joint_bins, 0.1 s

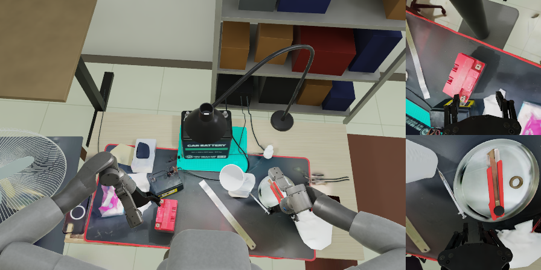R joints 100 64 -129 -117 126 45 -37, 317 -245 43, 7 7 -99, 39 -92 -4, 19. L joints -115 76 131 -115 -13 -33 -69, 268 227 133, -22 -38 -90, -46 85 -24, 70. Camera 29 24 1251, 44 3 -90, 7 -100 1

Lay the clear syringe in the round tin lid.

127 129 127 124 128 125 126 65 128 128 128 128 128 128 128 250
